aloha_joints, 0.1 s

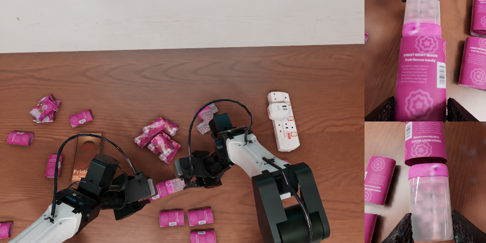R joints 15 108 60 -47 -46 -95, 258 -64 69, -22 68 -70, 96 29 -2, 35. L joints -28 79 32 -14 29 40, 223 54 71, 16 -61 -78, -96 -27 1, 42. Camera 53 -43 920, 42 -2 -91, -3 -100 0
[-0.483, 1.378, 0.556, -0.251, 0.502, 0.705, 0.44, 0.257, 1.877, 1.047, -0.814, -0.800, -1.653, 0.36]

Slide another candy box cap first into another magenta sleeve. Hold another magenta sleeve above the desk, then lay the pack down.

[-0.482, 1.378, 0.556, -0.253, 0.500, 0.707, 0.38, 0.313, 1.854, 1.024, -0.761, -0.805, -1.557, 0.32]
